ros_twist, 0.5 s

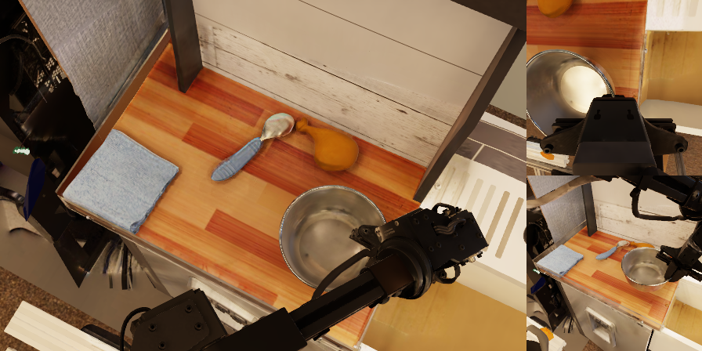R 285 -134 82, 0 27 -96, 1 -96 -27, 4. Camera 74 -102 767, 33 17 -93, 45 -89 0

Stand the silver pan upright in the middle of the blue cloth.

twist: {linear: {x: -0.017, y: 0.099, z: 0.002}, angular: {x: 0.01, y: 0.01, z: -0.06}}
gripper: {position: 0.000}
